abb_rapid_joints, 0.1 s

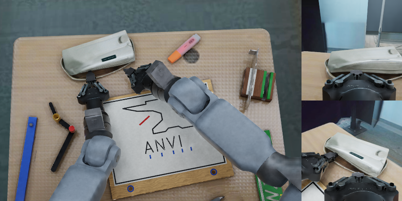R joints -28 78 -26 65 28 -27 -7, 583 106 47, 50 55 -67, 74 -67 0, 0. L joints 53 -74 4 -66 -30 -10 -29, 601 214 19, 93 14 -34, 15 -99 0, 0. Camera 110 50 1324, 28 -1 -96, -4 -100 0
T_ROB_R: MoveAbsJ [-28.1,77.6,-25.8,65.0,27.7,-27.4,-6.8], vmax, fine, tool0;
T_ROB_R: g_MoveTo 0.0;
T_ROB_L: MoveAbsJ [52.6,-73.5,3.5,-65.7,-30.1,-10.2,-29.4], vmax, fine, tool0;
T_ROB_L: g_MoveTo 0.0;

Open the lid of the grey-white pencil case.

T_ROB_R: MoveAbsJ [-25.5,78.3,-29.0,61.7,30.2,-25.7,-6.2], vmax, fine, tool0;
T_ROB_L: MoveAbsJ [53.2,-72.7,3.3,-68.4,-30.4,-8.6,-30.1], vmax, fine, tool0;
